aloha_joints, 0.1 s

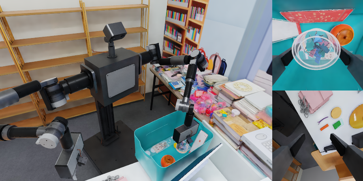R joints 22 26 -11 -109 102 95 -2, 436 -469 301, 0 0 -100, 72 -69 0, 54. L joints -21 89 39 -79 -122 59 -51, 607 109 145, 0 0 -100, -20 -98 0, 70. Torso joints 530. Base. Camera 901 -538 997, -62 55 -56, 66 75 0
[-0.365, 1.561, 0.685, -1.385, -2.134, 1.029, -0.888, 0.85, 0.383, 0.454, -0.189, -1.898, 1.782, 1.666, -0.030, 0.66, 0.530, 0.000, 0.000, 0.000]

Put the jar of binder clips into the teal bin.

[-0.286, 1.582, 0.737, -1.362, -2.096, 0.963, -0.896, 0.35, 0.383, 0.454, -0.189, -1.898, 1.782, 1.666, -0.030, 0.66, 0.530, 0.000, 0.000, 0.000]
